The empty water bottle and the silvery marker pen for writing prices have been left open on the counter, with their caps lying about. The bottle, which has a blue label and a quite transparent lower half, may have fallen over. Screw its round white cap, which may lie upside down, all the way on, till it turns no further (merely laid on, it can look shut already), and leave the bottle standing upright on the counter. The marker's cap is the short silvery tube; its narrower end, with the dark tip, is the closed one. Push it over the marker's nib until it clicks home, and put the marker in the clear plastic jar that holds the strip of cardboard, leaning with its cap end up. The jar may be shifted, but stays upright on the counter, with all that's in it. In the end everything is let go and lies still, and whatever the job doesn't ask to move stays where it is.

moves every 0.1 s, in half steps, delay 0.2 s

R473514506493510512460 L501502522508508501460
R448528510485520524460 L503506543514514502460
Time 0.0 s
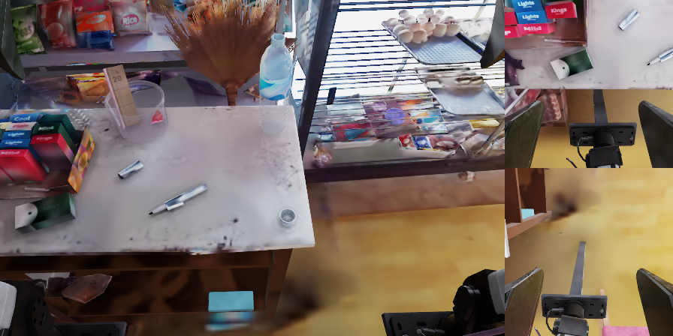C551 R586559345497586552600499506087 L411564340500589545600499503087

R426542513478520530469 L506516551514520504468
R418552512473520527493 L512522551512522503492
R415554510471518526495 L518526549511524500495
R433540508478516521500 L515522540509520500500
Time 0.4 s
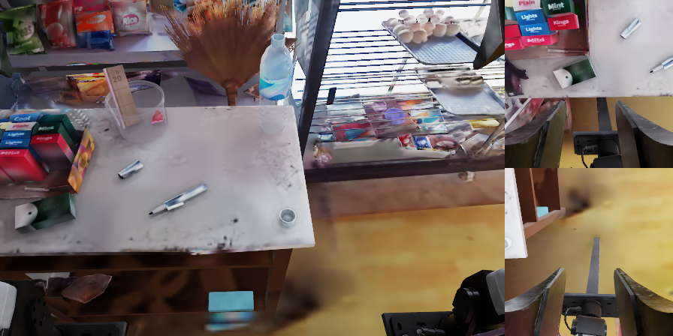C551 R579563347493588547600508501043 L411565344500587549600501499043

R435538504477516518500 L516528538507520499500
R428538501477516518500 L520532539507522499500
R414544501472516518500 L523540541504524500500
R430540500476514515500 L521532536504520500500
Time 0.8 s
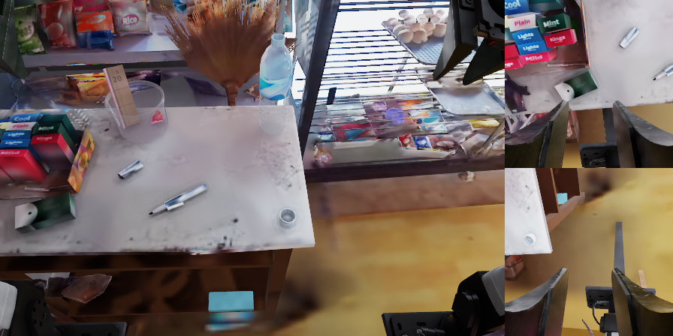C551 R569569348488592537598516493041 L412569349503586550600501491040

R430540500475516513500 L521534536505522498500
R426538498475518511500 L521536536507522499500
R414542497473518512500 L526542535507524499500
R434534497478516510500 L523532532505520498500
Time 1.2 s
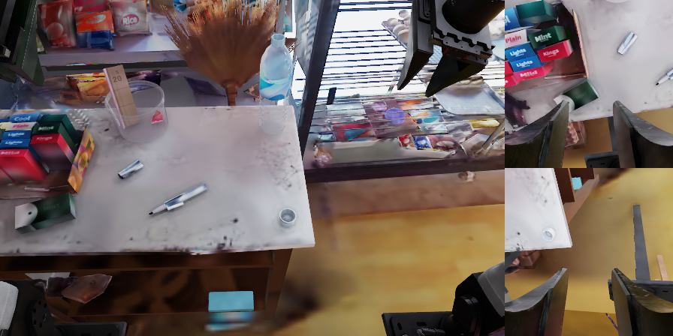C551 R556576349484595526597520485041 L415576353508586550598502482040

R434532497479518508500 L523532532507522499500
R427532496480520506500 L523536532507522499500
R413540494475522507500 L528546530505524498500
R431532498481518505500 L526534525505520498500
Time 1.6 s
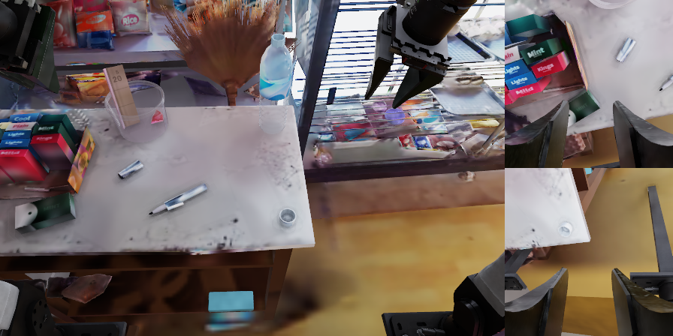C551 R547581348483597518595521478041 L417580356511586550597502476040

R433528499483522503500 L525534527507522499500
R428524499485524504500 L528538526507522499500
R414530497483526503500 L531548524507524499500
R430522500486520502500 L526536520505520498500
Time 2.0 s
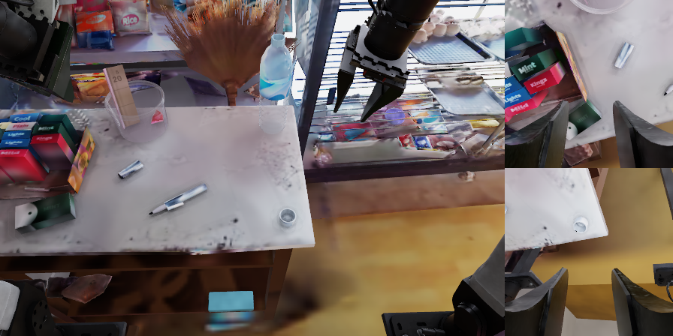C551 R537587347484598509593518469041 L420587358515585550595503468040

R432524501487524501500 L526536520508522497500
R428522501487526499500 L528538521508522497500
R417528496487528499500 L533548519508526497500
R434524497487522499500 L529534517505522498500
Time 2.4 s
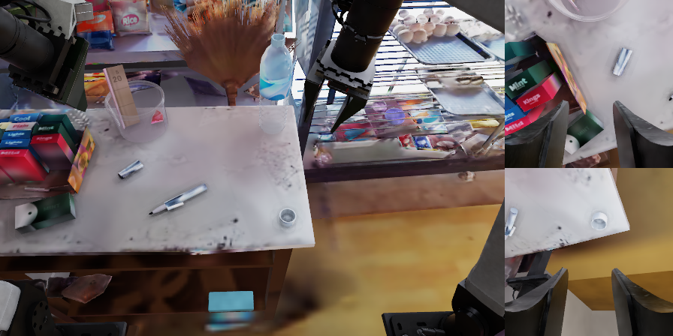C551 R524593347485599503590514458041 L423594360519585550592503460040

R436526496490526498500 L529534517508522497500
R433528499491528496500 L530538516508522497500
R422534498489532495500 L535550511506524496500
R434528497491524496500 L530536511505520498500
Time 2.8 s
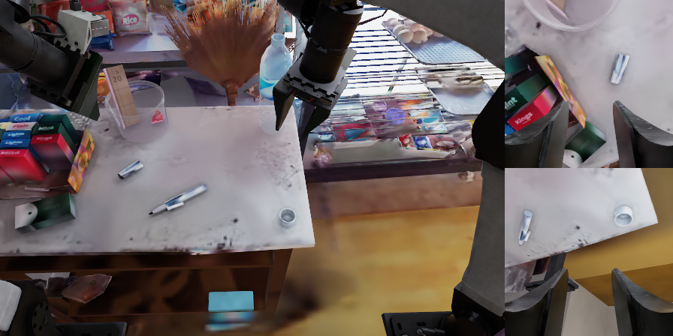C551 R515597346486599500586512450041 L425599361522584549588504453040

R436530496492526494500 L528536510508520497500
R435530498493530495500 L530540507506522496500
R425536497494534493500 L533550499503524497500
R441534496494526493500 L530536500503520497500
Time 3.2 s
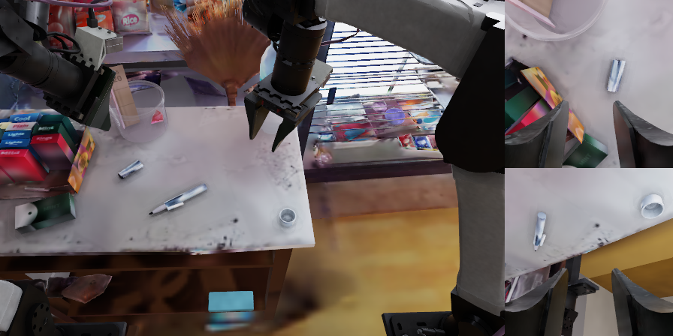C551 R502602346488599497579508439041 L429607361526584548584504446040

R441536496497528492500 L529536498503520497500
R440536502499532493500 L527538492502518496500
R429542503499536493500 L528546486500518496500
R444536499499528493500 L527536488500516496500
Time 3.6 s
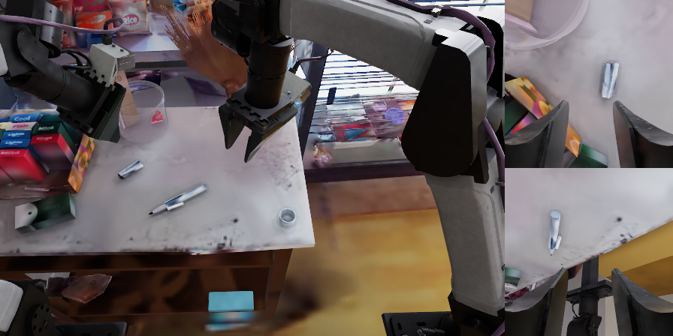C551 R492608344489599496571505430041 L431613360530584546580504440040

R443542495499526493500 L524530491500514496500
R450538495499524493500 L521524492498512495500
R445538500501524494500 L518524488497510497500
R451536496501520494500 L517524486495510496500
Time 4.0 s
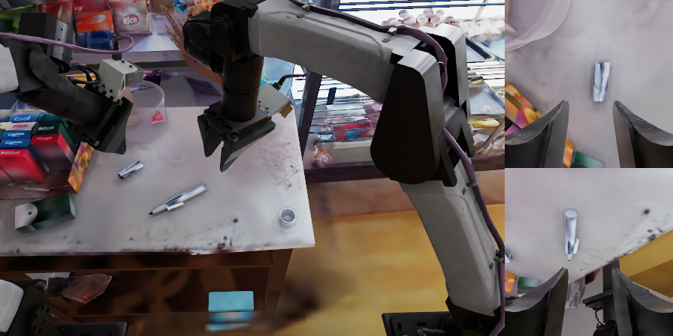C551 R483613343490599496564503423041 L433617358532584543578503437040

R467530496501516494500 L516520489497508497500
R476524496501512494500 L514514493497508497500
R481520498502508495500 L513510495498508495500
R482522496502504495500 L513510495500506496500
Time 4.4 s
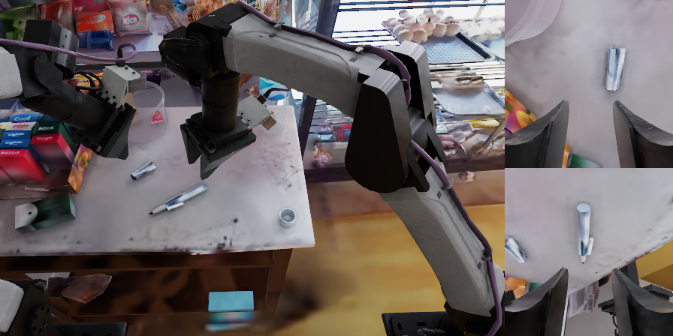C551 R475618342490599497557503418041 L434619357532585542577502436040

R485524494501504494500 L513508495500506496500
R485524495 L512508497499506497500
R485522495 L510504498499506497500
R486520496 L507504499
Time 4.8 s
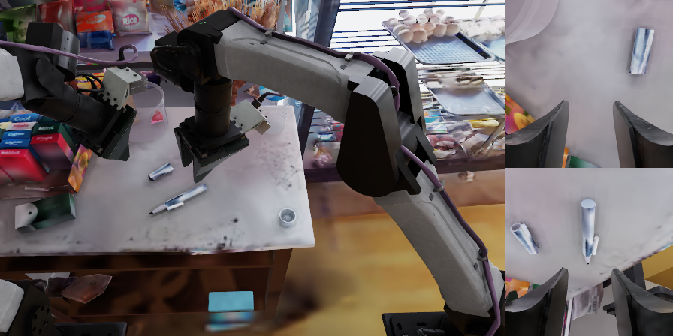C551 R472619341490600498556504417041 L435620356533585541576502435040

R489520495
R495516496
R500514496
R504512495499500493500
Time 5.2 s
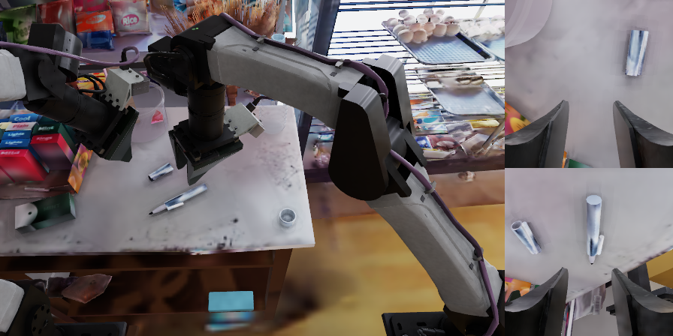C551 R469621341490599498556504417041 L436620356535585541575501434040

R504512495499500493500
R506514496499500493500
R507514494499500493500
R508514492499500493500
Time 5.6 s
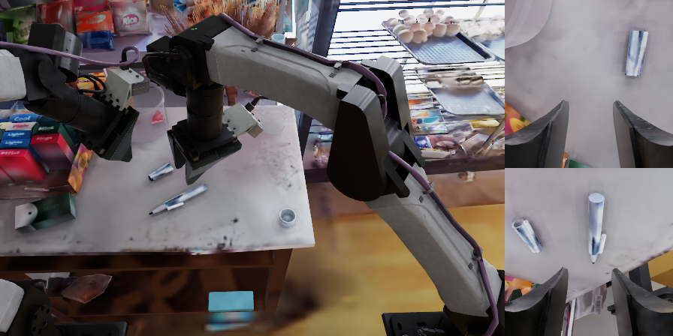C551 R469621341489599499556505417041 L436620356535585540575501433040

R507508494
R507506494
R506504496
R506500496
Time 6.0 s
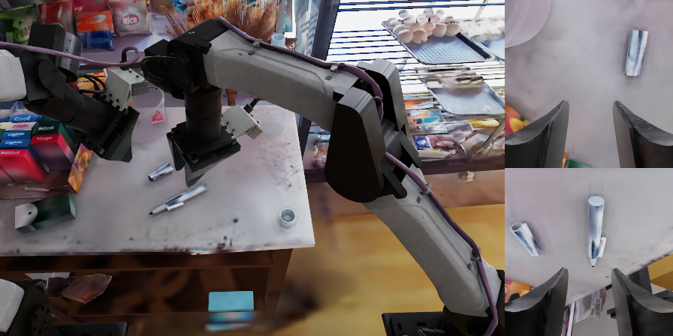C551 R469622341491600499556504417041 L436620356535585540575501433040

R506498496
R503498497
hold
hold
